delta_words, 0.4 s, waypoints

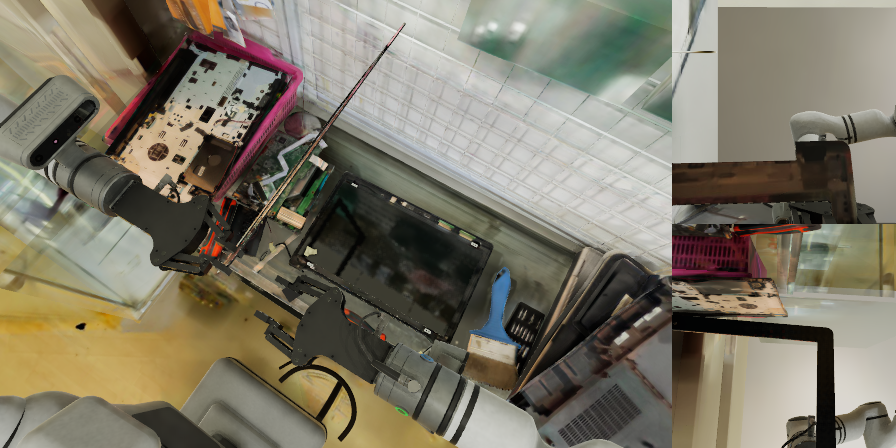R -71 449 71, -84 18 50, -50 8 -86, 39. L -120 405 110, 86 1 -50, -50 -2 -86, 17. Camera 775, -1 94 34, 100 1 0

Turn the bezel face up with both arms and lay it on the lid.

R left 6 up 8 away 7 tipnear 1 cw 3 tipleft 6 open 1 L right 5 up 14 near 5 tipnear 2 cw 3 tipright 5 close 17
